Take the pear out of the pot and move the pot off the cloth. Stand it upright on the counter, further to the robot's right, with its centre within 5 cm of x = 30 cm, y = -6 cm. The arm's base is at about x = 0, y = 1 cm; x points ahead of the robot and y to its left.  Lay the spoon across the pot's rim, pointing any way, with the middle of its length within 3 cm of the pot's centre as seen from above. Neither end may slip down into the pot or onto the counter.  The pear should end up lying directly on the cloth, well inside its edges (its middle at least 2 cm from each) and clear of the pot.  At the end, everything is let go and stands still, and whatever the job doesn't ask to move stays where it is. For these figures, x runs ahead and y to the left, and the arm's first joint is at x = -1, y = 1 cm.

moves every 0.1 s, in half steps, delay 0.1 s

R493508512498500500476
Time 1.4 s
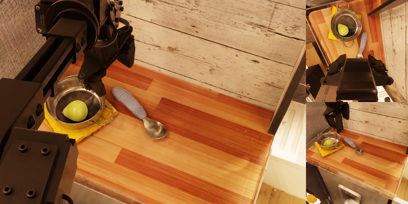C555 R482618342502599516438514423048

R482516529498500502476
R471532546494496502487
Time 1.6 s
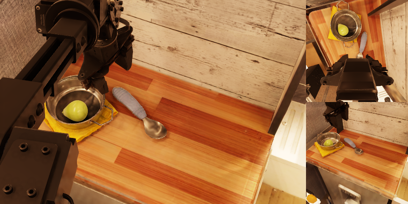C555 R482619342502599516438514423038

R458542559490496501500
R449554563484496503500
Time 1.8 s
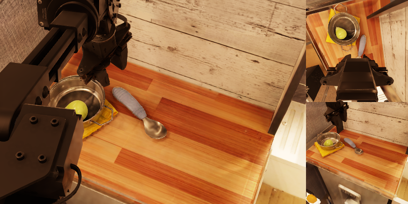C555 R480622347502599513438512422025

R449558563484494503500
R461560545488496503500
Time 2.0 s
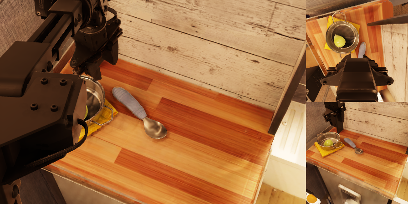C555 R476627353502600508439507421025

R472560528490498501500
R483548515492498501500
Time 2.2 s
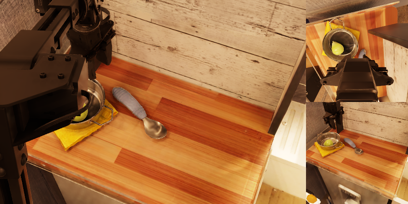C555 R474632356502600503440503420025

R487536511
R491520509
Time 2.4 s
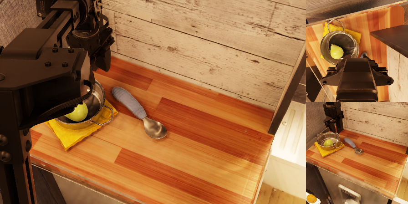C555 R473637356501600499441500419025

R491508509
R491502509
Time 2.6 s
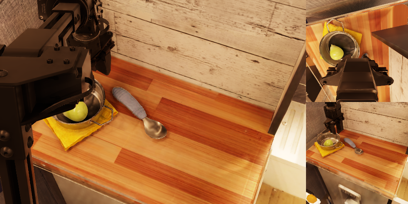C555 R473638356501600498441499419025

R491502509
R491502509
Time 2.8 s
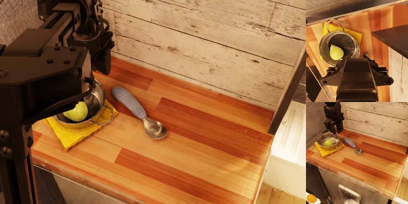C555 R473638356501600498441499419025

R491502507
R494500506
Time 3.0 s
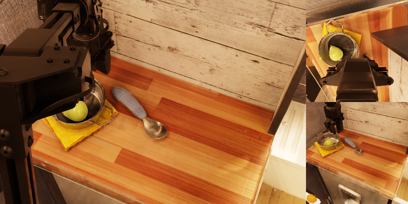C555 R473638357501600499441500419025

hold
hold
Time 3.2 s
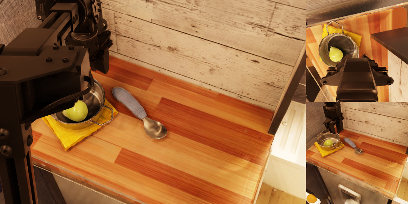C555 R472638357502600499441500419025

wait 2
R498516498
R496532496
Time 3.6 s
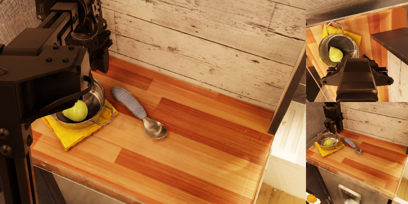C555 R472638358502600500442501419025

R497542492
R497546490
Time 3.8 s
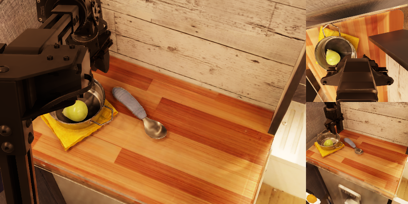C555 R472641359502600502441503419025

R497538492
R499530492
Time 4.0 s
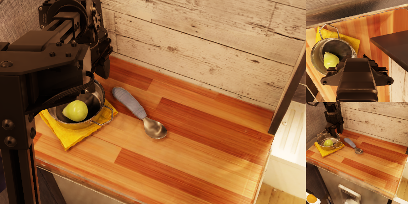C555 R472645358502600502442503419025

R499516492
R499508492
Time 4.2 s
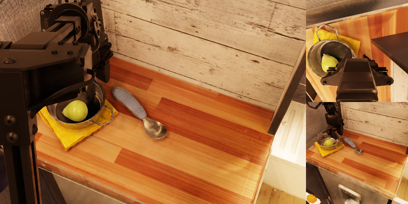C555 R472647358502600502442502419025

R498504494
R499504492
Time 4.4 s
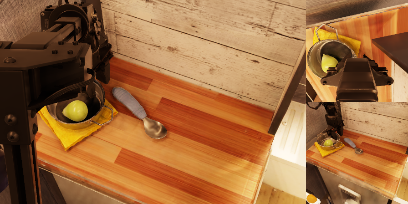C555 R472647358502600501442502419025

R498504494
R498504494
R498502494
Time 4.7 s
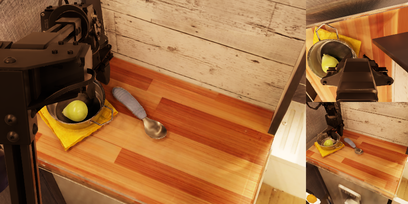C555 R472647358502600501442502419025

hold
hold
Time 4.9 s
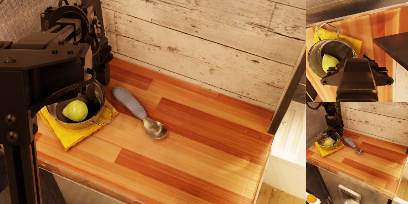C555 R472648358501600501442501419025

hold
hold
R500500500500500500475
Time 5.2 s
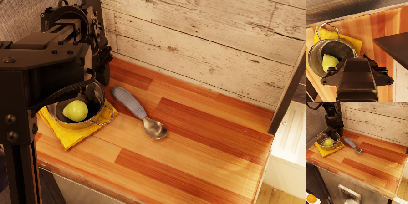C555 R472648357501600500442501419025

R500500500500500500475
R500500500500500500489
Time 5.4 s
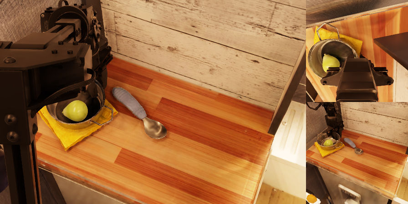C555 R472648357501600501441501419010

R502502500500498500493
R502502500500500500493
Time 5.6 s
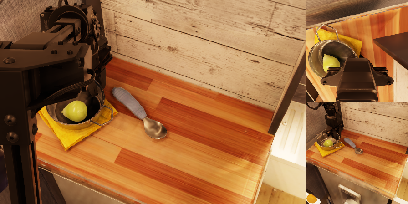C555 R472648358501600501441501419008

R500502500498500500493
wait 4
R500484500
R500466502
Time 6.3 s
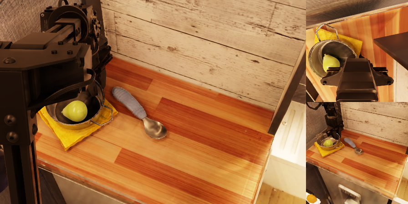C555 R472647357501600500441501419008

R510440499500504500493
R520420497502510502494
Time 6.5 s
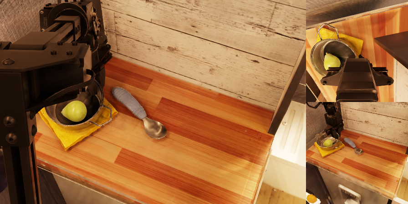C555 R472646357501600499441499420007

R553430488506518502495
R582450476508526503495
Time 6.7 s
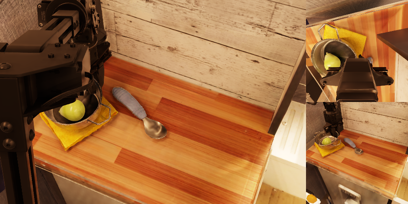C555 R472641355500600495440496420006

R603472459502532504495
R606484451500536506495
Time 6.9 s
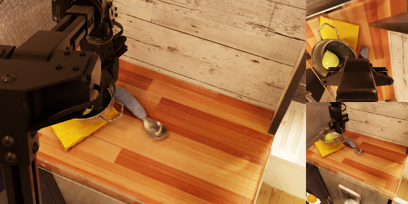C555 R480637353499600497433497426006

R602486453500536506495
R601486455502534506495
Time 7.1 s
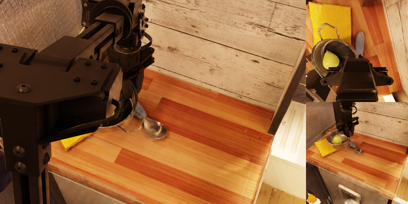C555 R490638348497600495425494435006

R602486451500536506495
R600486447498536506495
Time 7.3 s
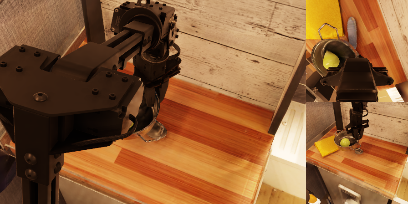C555 R499638344494600495418492443006

R600486449500536506495
R600486451502534506495
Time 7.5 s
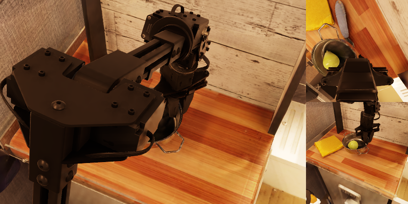C555 R507638338491599493412489453006

R598494451500530504495
R595498455500528504495
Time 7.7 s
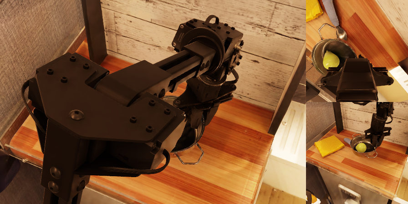C555 R516637334489599494408487462006

R571520465500524504495
R550540475500520502495
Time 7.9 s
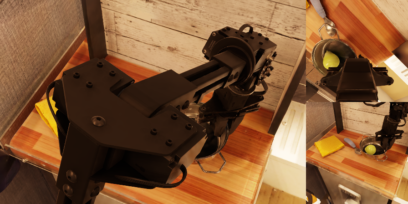C555 R524638330487599494406486470006

R525544488500512502495
R512540497502508500495
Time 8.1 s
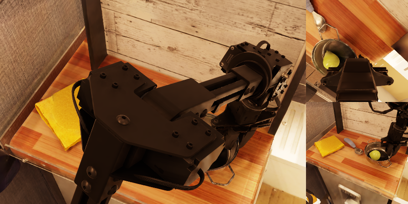C555 R527643327485599493405484475006

R508528501
R506518498
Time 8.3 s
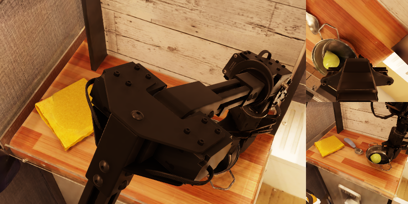C555 R528646328485599494404484476006

R506506498
R506498498
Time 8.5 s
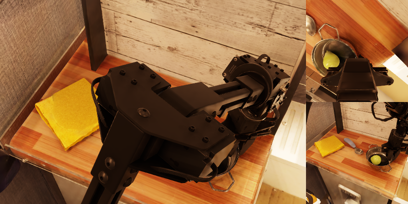C555 R528648328485599494404484476006

R506496498
R506494498
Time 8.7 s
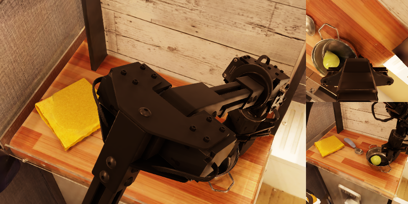C555 R528649328485599494404484476006

R506496498
R504496500
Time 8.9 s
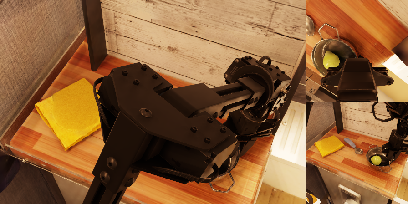C555 R528649328485599495404484477006

R502496500
hold
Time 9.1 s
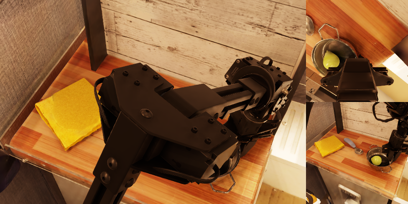C555 R528649328485599495404484477006

hold
R500500500500500500539
R500500500500500500539
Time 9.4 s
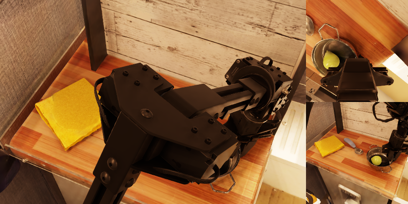C555 R528649328485599495404484477011

R500500500500500500528
R500500500500500500509
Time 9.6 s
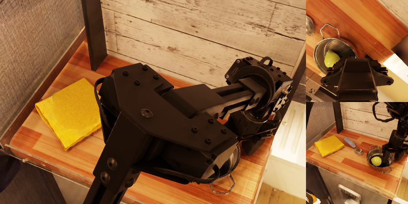C555 R528649328485599495404484477039

hold
hold
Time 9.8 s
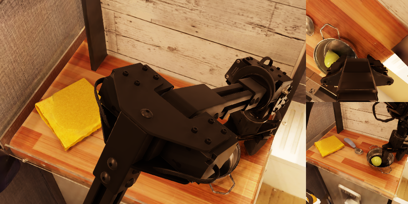C555 R528649328485599495404484477044

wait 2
R502484500
R506468500
R504440500502500498500
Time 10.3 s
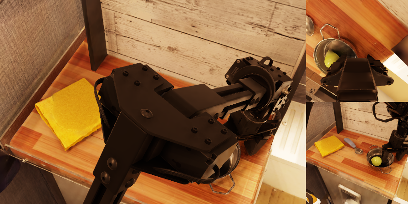C555 R528648327484599494404483477044

R502418502502500494500
R470434498505502484500
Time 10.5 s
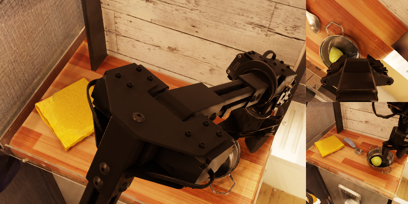C555 R528643327484598494404483477044

R436460493506502478500
R426492493503498480500
